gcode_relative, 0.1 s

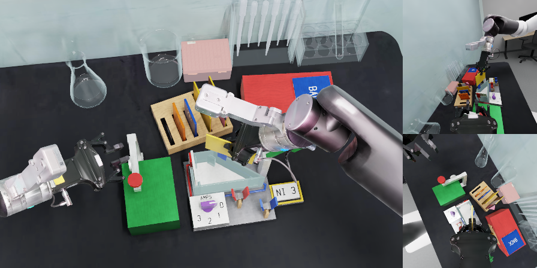R 485 -38 192, 27 44 -86, 92 -38 10, 4. L 453 167 239, 47 -81 -35, -88 -40 -25, 17. Camera 96 35 1084, 42 -2 -91, -4 -100 0

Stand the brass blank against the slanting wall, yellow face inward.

T1 G91 G1 X0.0 Y-1.3 Z-9.7 A-0.1 B1.8 C-3.0 S0.0
T2 G91 G1 X0.6 Y18.3 Z-1.0 A-0.1 B1.7 C4.8 S18.3
